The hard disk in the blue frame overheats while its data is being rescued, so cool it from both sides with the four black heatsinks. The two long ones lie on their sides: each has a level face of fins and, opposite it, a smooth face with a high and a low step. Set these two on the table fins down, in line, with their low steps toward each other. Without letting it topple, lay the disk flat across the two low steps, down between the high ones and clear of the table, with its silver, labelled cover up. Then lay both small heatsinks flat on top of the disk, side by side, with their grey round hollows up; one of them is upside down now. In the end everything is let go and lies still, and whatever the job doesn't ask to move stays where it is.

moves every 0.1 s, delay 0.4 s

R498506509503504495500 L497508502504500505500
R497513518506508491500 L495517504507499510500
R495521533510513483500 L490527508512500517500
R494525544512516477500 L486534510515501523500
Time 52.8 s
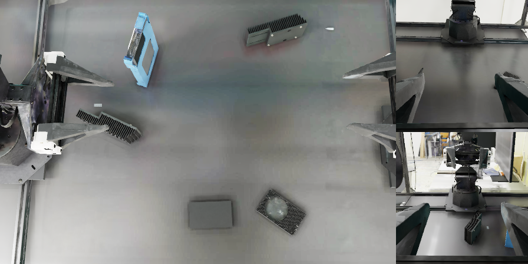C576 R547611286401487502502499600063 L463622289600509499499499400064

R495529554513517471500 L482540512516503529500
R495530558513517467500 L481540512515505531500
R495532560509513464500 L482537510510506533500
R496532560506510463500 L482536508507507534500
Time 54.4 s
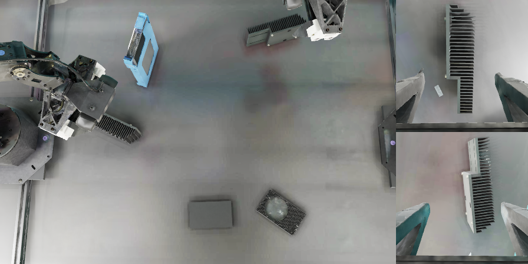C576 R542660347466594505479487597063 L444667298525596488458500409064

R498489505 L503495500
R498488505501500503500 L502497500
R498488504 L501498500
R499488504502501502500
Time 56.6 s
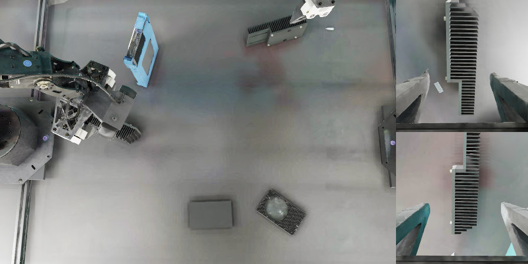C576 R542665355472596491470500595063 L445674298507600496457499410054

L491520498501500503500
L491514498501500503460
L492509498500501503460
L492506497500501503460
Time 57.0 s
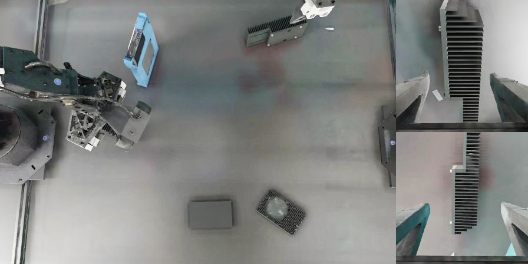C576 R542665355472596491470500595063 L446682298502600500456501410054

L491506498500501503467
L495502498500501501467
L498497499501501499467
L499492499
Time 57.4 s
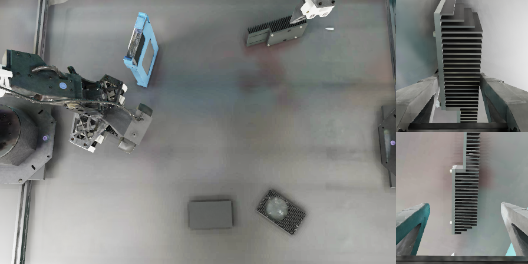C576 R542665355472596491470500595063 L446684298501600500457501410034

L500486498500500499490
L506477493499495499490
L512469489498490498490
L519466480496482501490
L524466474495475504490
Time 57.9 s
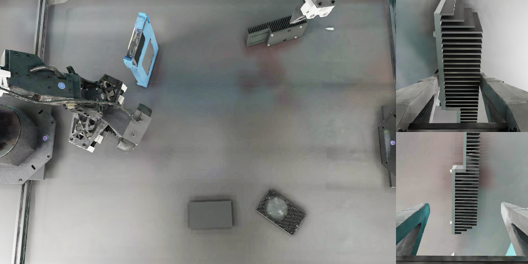C576 R542665355472596491470500595063 L445683298501600500456501410034

L530468472494469506490
L532471473494465507490
L533475478495464509490
L532479482495463510490
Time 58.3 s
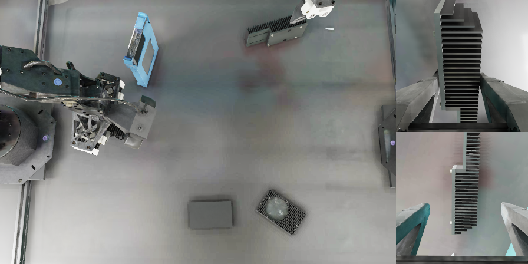C576 R542665355472596491470500595063 L450673292500600496478496403034

L530484488496464512490
L530486492496464513490
L528488497497464514490
L528489501498463514490
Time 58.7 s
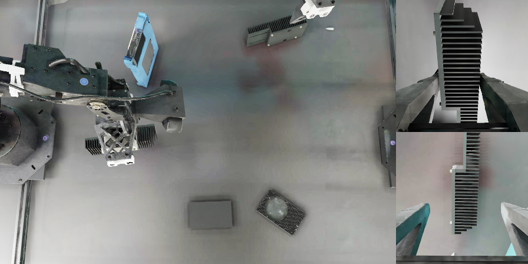C576 R542665355472596491470500595063 L461665285492599488526490404034

L527491506499464515490
L525493508499465516490
L523496511500465518490
L522497514500465518490
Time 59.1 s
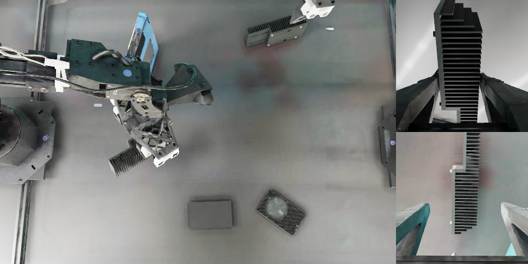C576 R542665355472596491470500595063 L471663283482596478568496426034

L520498517500466519490
L518500519501466520490
L516501522501467521490
L514503523501468522490
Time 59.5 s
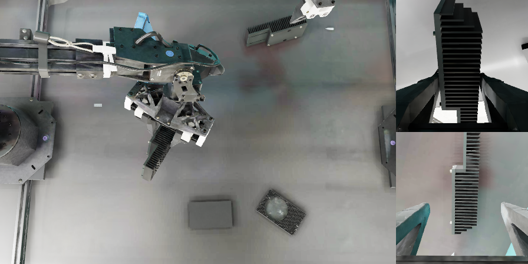C576 R542665355472596491470500595063 L480663286473591468592514464034

L512505526501468523490
L509505528502469524490
L507507531502470525490
L505508532502470525490
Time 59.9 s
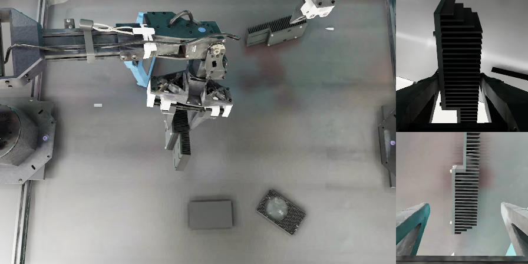C576 R542665355472596491470500595063 L486666293466583456591540504034

L502508532501473525490
L500507532501475524490
L499504527501480520490
L498501521500485515490
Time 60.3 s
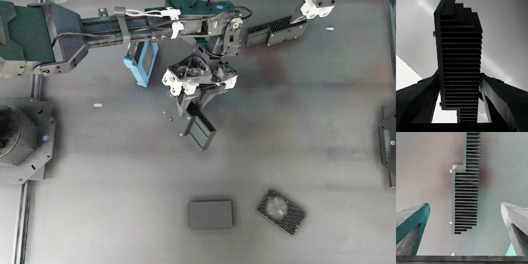C576 R542665355472596491470500595063 L489672303461572443566565538034

L499496511500492508490
L499492504500497503490
L500489500
L500489499
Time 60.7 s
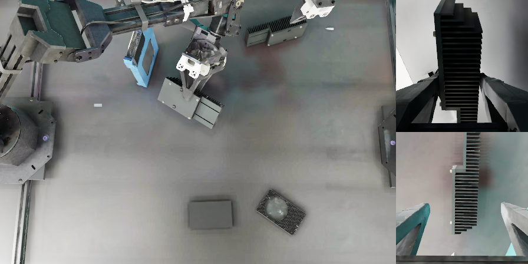C576 R542665355472596491470500595063 L489678313460562433534578552034

L499489500
L499489500
L500490500
L501492499
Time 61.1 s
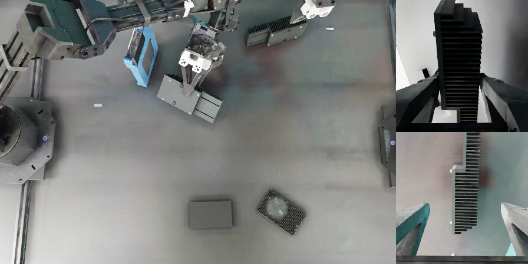C576 R542665355472596491470500595063 L489678314460561432531579553034

L501492500
L501493499
L501495499
L500497500
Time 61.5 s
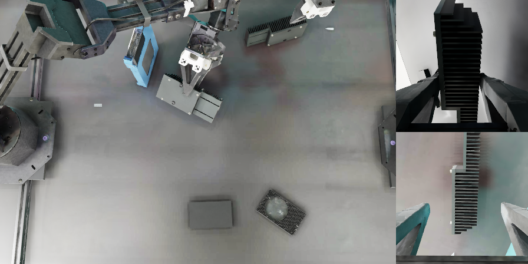C576 R542665355472596491470500595063 L488678314459560431529580553034

hold
hold
hold
hold
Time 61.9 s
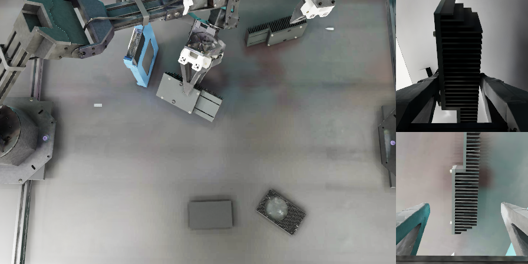C576 R542665355472596491470500595063 L488676314460561432530579553034

hold
L498512499499500502490
L496523498498501504490
L495530499498501504490
L494536499498501504490
L495533499499500503490
L495531499499500503490
L496525500
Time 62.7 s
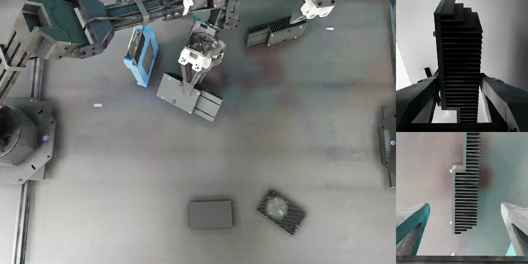C576 R542665355472596491470500595063 L488677314460561432530579553034

L496520499499500502490
L498512501501500500514
L500506503502500498507
L500507504503500498509
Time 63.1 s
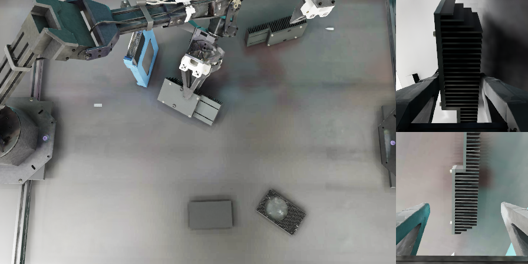C576 R542665355472596491470500595063 L488685314459561432530579553034

L500505503503500498500
L502504505504500498505
L504505506504500497500
L503510507502500499500
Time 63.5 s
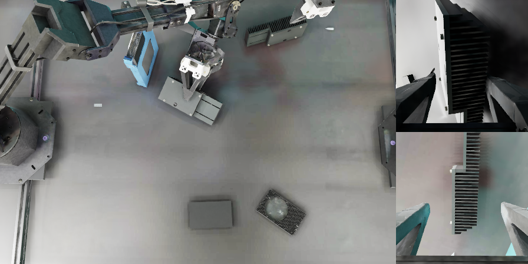C576 R542665355472596491470500595063 L488686315460563433532577555042

L503515508501500501500
L505509512501500500500
L506505516501500500500
L504487518504503496500
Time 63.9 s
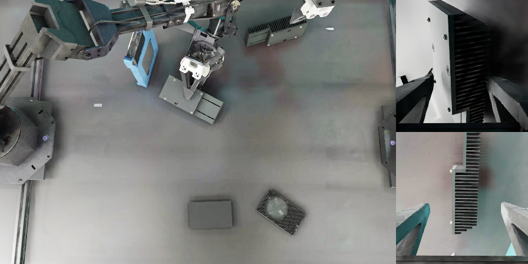C576 R542665355472596491470500595063 L489687316462566436533575558046

L500474520506505492500
R500501500 L493461519509511485517
R500503500 L489452518512515479517
R499510499500500496500 L480452517515520477509
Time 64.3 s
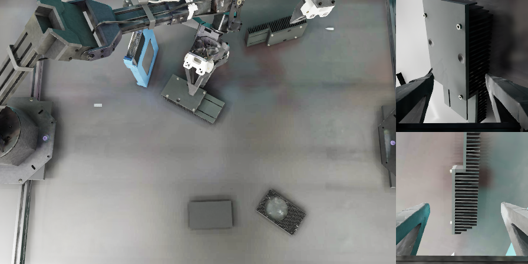C576 R542665355472596491470500595063 L492685320463569439536572559046

R499518498500500491500 L474454516516523476500
R500527497501500485491 L470459517518526477500
R499530497503499482491 L468462517519528479500
R498531500505499483495 L468467518520530482500
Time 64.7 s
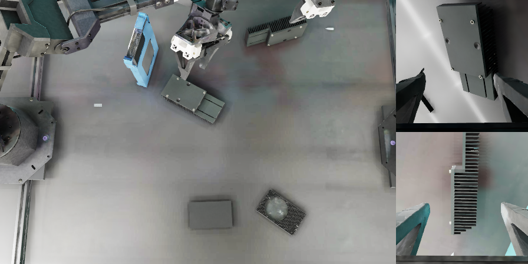C576 R542665356473596492471500596063 L489668325471584455562553558062

R499534501506499484500 L469471517521531484500
R501533501504499489500 L470478516522532488500
R502532499502499493500 L472484515522533491500
R503526499501500496500 L476491515521533495500
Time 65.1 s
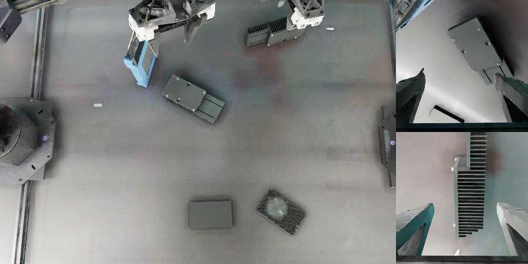C576 R542675354492599494472503596055 L478651331487598483590519539062

R504522498 L479497514520532498500
R503516498500499498460 L484502512516526500500
R502511498499499499460 L489505510513521502500
R502508498499499498460 L496508508507512502500
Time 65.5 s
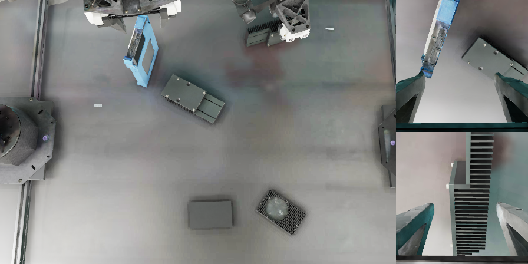C576 R542684354501600498473502596055 L468641335502599511600498501062

R502507498499499498467 L500510506504506503500
R501504499500499499467 L502510505502502503500
R501501500500499499467 L503511505501502503500
R499492501501499501490 L503511504500502503500
